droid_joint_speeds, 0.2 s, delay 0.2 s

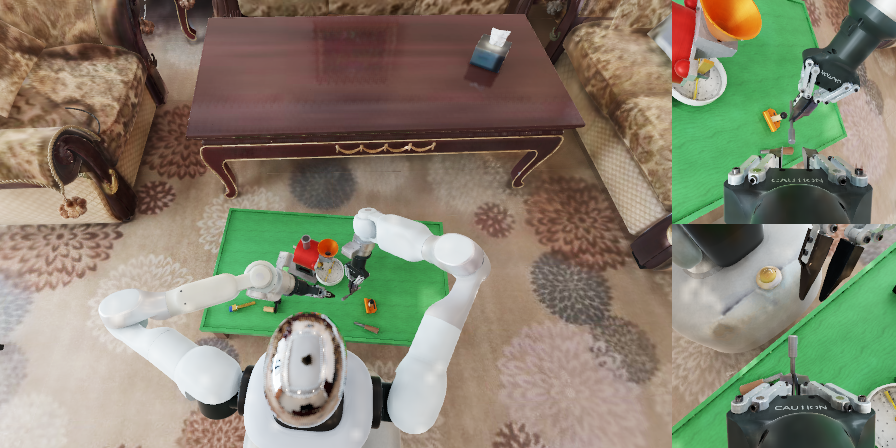R joints 45 68 -102 82 43 12 -72, 382 -84 384, -45 10 -89, 59 78 -22, 6. L joints -5 -29 51 -127 -140 29 -36, 342 -10 445, 13 -68 -72, -29 -72 63, 25. Camera -85 -34 1651, 51 2 -86, 8 -100 2

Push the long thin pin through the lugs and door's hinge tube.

[0.00, 0.00, 0.00, 0.00, 0.00, 0.00, 0.00, 1.00, 0.14, -0.23, 0.08, 0.11, 0.22, -0.21, 0.03, 0.75]
